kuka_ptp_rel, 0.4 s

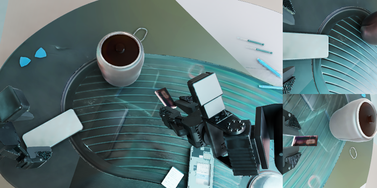R joints -106 -66 131 -141 -103 10 -45, 387 -116 48, 58 33 -74, 49 -87 -1, 22. L joints -12 75 -16 -142 65 66 -10, 328 198 33, 27 -42 -87, -85 -53 -1, 82. Camera 151 0 708, 38 -5 -92, -2 -100 5

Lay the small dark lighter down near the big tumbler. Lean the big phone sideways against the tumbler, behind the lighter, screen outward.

R: PTP_REL {A1 -0.42, A2 1.25, A3 -3.99, A4 5.05, A5 8.01, A6 9.97, A7 18.06}
R: GRIP(0.0)
